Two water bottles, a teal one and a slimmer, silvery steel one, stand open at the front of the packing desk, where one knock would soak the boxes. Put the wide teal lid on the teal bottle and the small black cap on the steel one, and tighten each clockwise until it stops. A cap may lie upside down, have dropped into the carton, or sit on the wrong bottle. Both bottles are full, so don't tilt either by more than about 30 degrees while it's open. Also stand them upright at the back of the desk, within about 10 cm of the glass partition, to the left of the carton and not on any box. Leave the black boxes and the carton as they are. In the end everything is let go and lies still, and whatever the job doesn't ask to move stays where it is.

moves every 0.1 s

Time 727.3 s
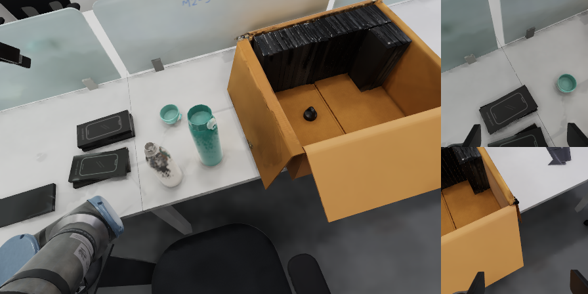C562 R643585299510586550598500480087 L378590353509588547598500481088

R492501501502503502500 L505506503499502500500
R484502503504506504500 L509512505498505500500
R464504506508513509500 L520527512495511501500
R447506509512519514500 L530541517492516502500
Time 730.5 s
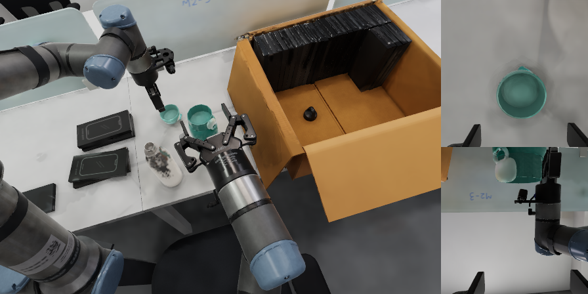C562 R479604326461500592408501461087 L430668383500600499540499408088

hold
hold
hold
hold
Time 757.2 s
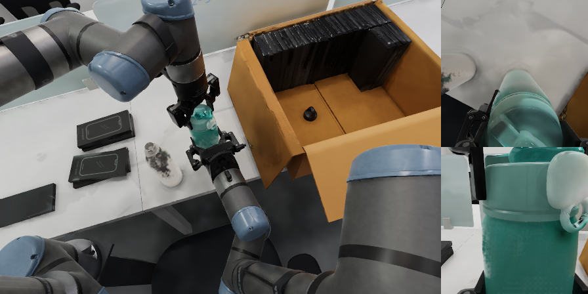C562 R472657347461518590592500540078 L473638343500600500571500571075

L500498500500564500490
L500498500500552500490
L500498501500542500490
L500498501500535500490
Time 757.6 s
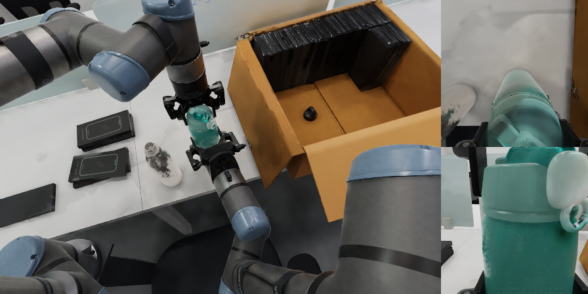C562 R472657347461518590592500540078 L473638342500600499597500523075

L500498501500530500490
L500498501500522500490
L500498501501514500490
L500498501501508500490
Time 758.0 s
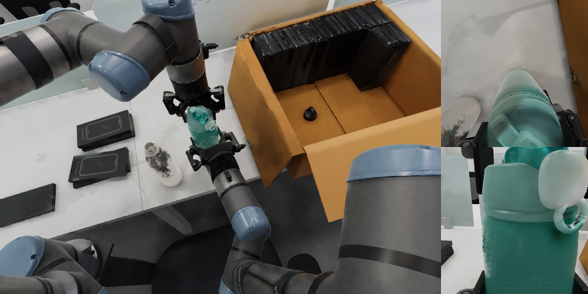C562 R472657347461518590592500540079 L473638343500600499600500503075

L500498500501504500490
L500498500
L500498500
L500498500
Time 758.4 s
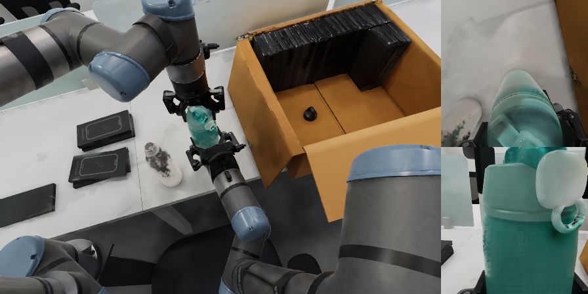C562 R472657347461518590592500540079 L473638343500600500600500501075

L501498500
L501498500
L501498500
L501498500
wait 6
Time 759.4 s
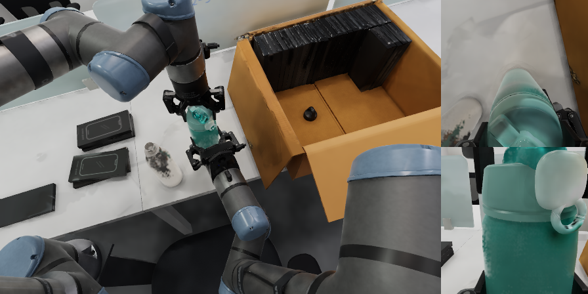C562 R472656347461518590592500540078 L473637343500600500600500501075

R500501500500500500514
R500501500500500500509
R500501500500500500509
R500501500500500500509
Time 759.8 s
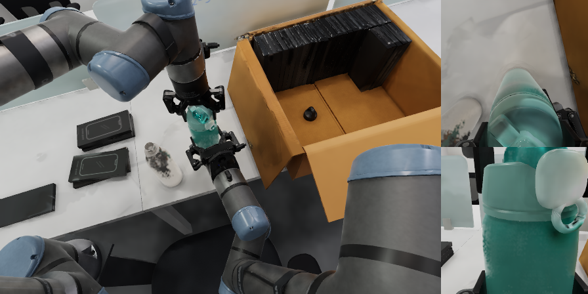C562 R472656347461518590592500540084 L474637343500600500600500501075

R503500493500500500507 L499494501
R506499486 L498489500
R514495468 L495478511
R521490453 L492470522
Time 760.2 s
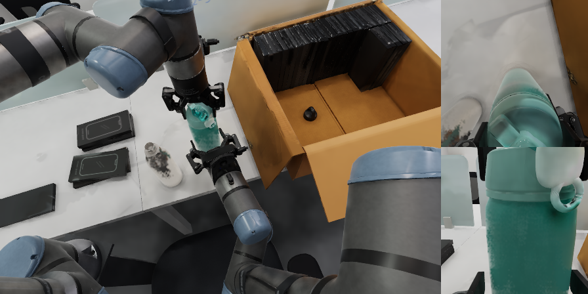C562 R473656344461518590592500540087 L473634344500600501600500501075

R537482444496500498500 L485474546
R552476440491500496500 L480481566499499501490
R567469468482500492495 L475490583
R578465497473500488495 L471496593499498501490
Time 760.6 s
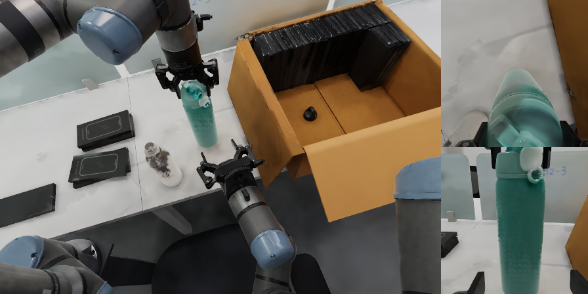C562 R484651332461525589592500540087 L470628358500600501600500501075

R585464525467500485492 L469500599
R590464543462501484490 L468501602499498500490
R594467552460501483493 L468502603
R596469556458501482494 L468503603499498500490
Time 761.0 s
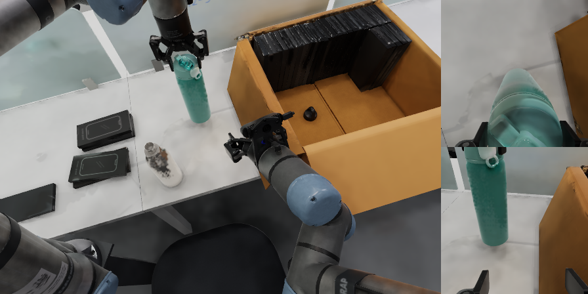C562 R504643341467555577592499540078 L463627382500600501600500503075

R597472558457501482493 L468503603
R597475560457501482500 L468503603499498501490
R601483561456501481494 L468503603
R598485561456501482493 L468504603499498501490
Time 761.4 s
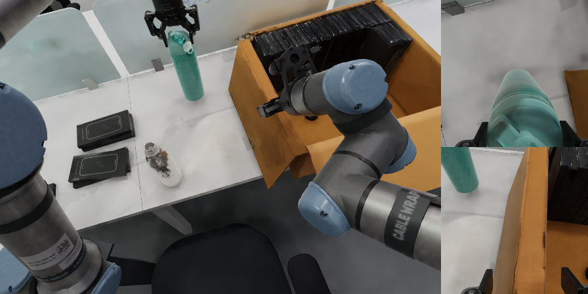C562 R526638356479583552592499540073 L456627407500600500600500504075

R599491562456501482493 L468504603
R599496562456501482493 L468504602499498500490
R590515556460501484494 L471510591
R581534551464501485495 L474515580499498500490
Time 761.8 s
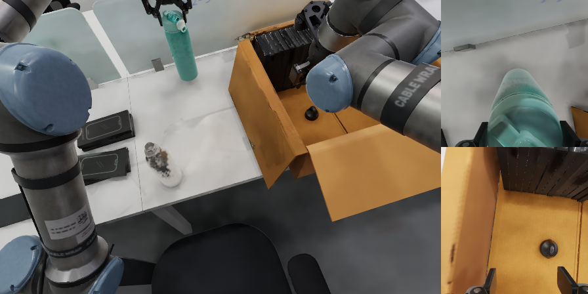C562 R549637371493598519592499539066 L449627432500600500600500506075

R558553535474500490500 L481524556
R538567523483500493500 L488531535
R521563512490500497500 L493530519
R510555506495500498500 L496528509
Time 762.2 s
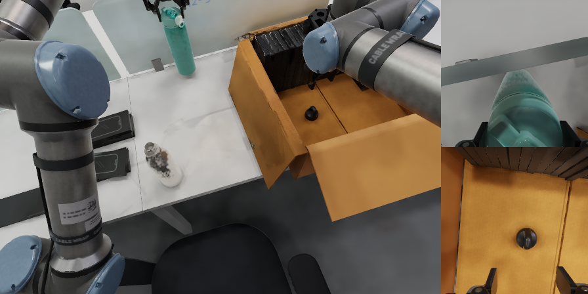C562 R560651378500600501592500539064 L446632443500600500600500507075

R505537503 L498520504
R502524501 L498516501
R501513500 L498511500
R501507500 L498508500
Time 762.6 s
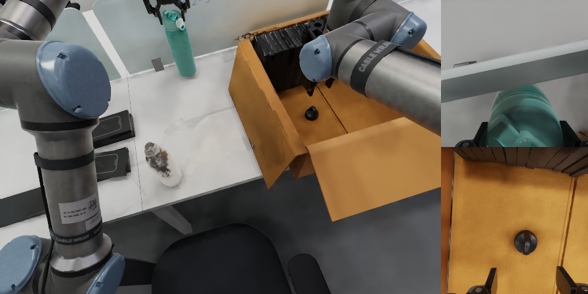C562 R561658378500600500592500539064 L446635443500600500600500507075

R501504500 L499507500
R501503500 L499506499
R500502500 L499506499
L499504499
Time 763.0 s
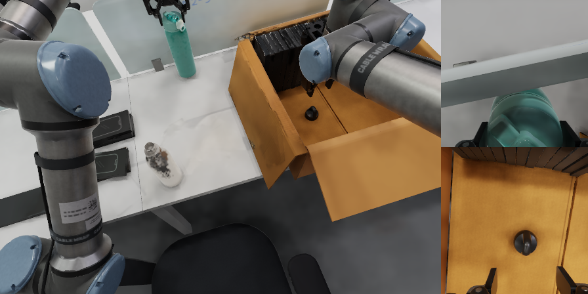C562 R561659378500600499592500539064 L446636443500600500600500507075

L499502500
hold
hold
hold
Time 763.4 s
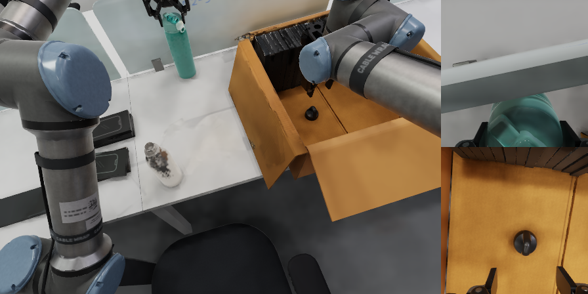C562 R561659378500600499592500539064 L446637443500600499600500507075

hold
L500498500
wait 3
R501508500 L500499500501500500514
R502516500 L500499500501500500514
R504536501 L500490500500500500514
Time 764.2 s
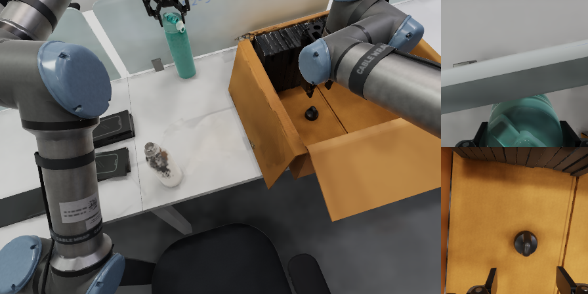C562 R561660378500600500592500539064 L446637443500600500600500507075

R506555502 L501481500500500500514
R507565502 L500459498500500500512
R507569502 L500440497
R505566501 L489435474
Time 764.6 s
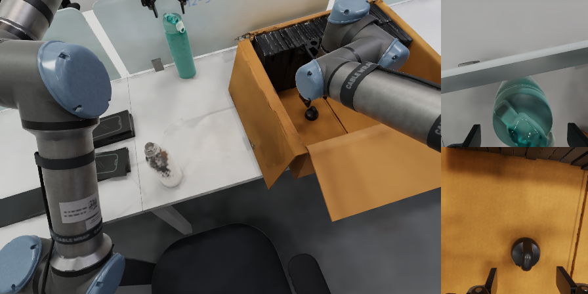C562 R562672379500600500592500539064 L446630443500600501600500507088

R504561500 L479436451
R502551500 L465447427499499500500
R502542500 L455457409500498500500
R502529500 L446471400500495500487
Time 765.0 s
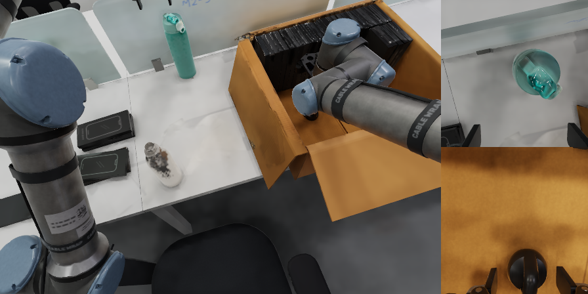C562 R563687379500600500592500539064 L438613428500600500600500508088

R502518500 L440482395500493500487
R501510500 L435490394499490500475
R501506500 L431496394499488500475
R501503500500500501460 L429499395499487500474
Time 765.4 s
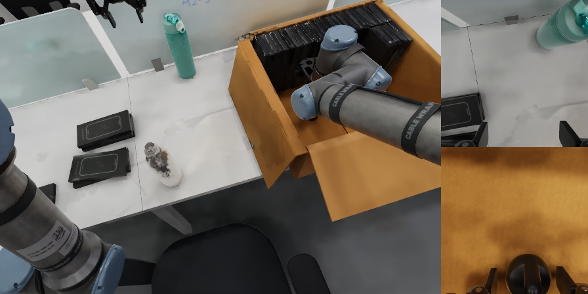C562 R563690379500600500592500539064 L422609404500600500599500515070

R501501500500500501460 L428500396499486500476
R501499500500500501460 L433501402500486500477
L437501408500487500479
R500498500500500500460 L449501426500490500485
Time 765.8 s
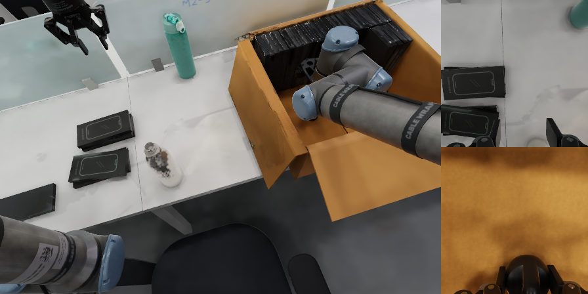C562 R563691379500600499592501539047 L407608383500600500597500525051

R499498500500500500460 L460501441500492500487
R499498500500500500460 L474502461499495500495
R499498500500500500460 L485502476499497500500
R499498500 L492502487
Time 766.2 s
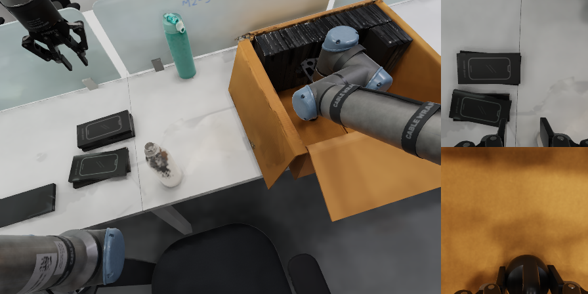C562 R563691378500600499592501539047 L398608369500600501595500531038

R499498500 L496502494
R499498501 L498501497
L499501498
hold
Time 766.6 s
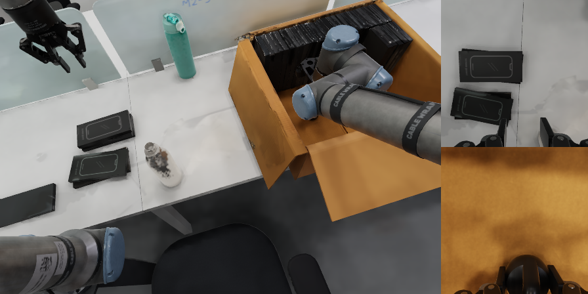C562 R563690379500600499592501539047 L397609368500600500595500531038

hold
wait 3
R500493499
R501484499
R501462498
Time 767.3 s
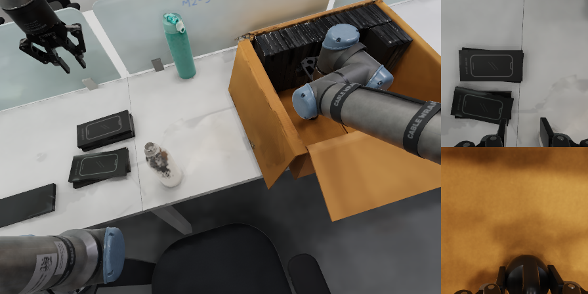C562 R563689378500600499592501539047 L397609368500600500595500531038

R501442498
R501418497
R501401496
R501389495
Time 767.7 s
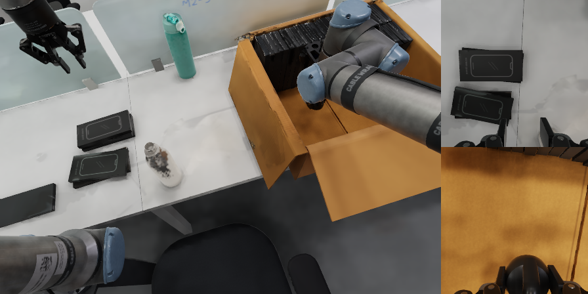C562 R563671378500600499592501539047 L397609368500600500595500531038

R501381495
R495379492
R490378489
R468391481
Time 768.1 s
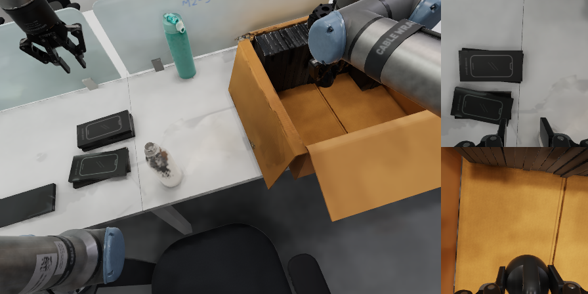C562 R563646377500600499592501539047 L397609368500600500595500531038

R449404473
R426430465
R410452459
R398471455
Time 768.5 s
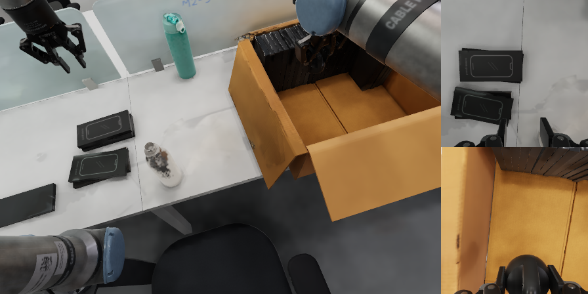C562 R546624370500600499592501539047 L397609368500600500595500531038

R392484453
R389492452
R388497451
R388502449
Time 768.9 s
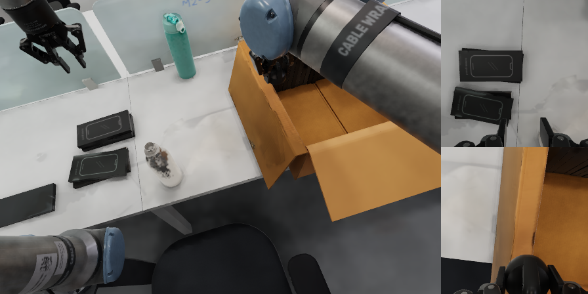C562 R519621359499600500592501539047 L397609368500600500595500531038

R388505447
R389508445
R389511443
R391513442
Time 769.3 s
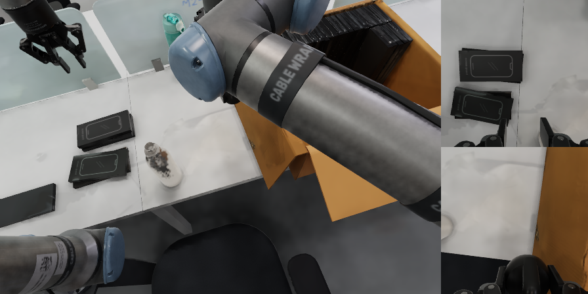C562 R492622346499600500592501539047 L397609368500600500595500531038

R392515440
R393517439
R394519438
R401519441
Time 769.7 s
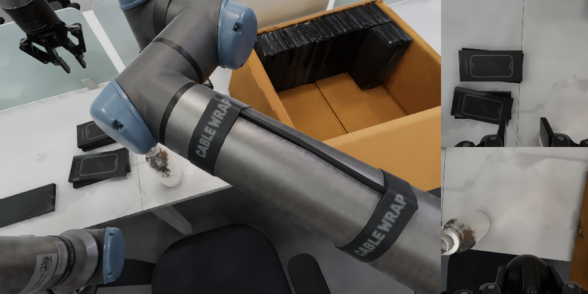C562 R466625332499600500592501539047 L397609368500600500595500531038

R407518444
R425515455
R441512464
R462509476
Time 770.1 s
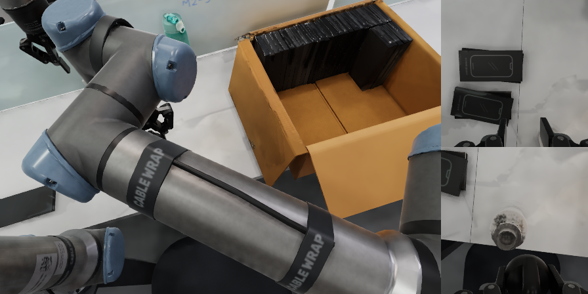C562 R447629321499600500592501539047 L397609368500600500595500531038

R477506486
R488505493
R494503497
R497503498
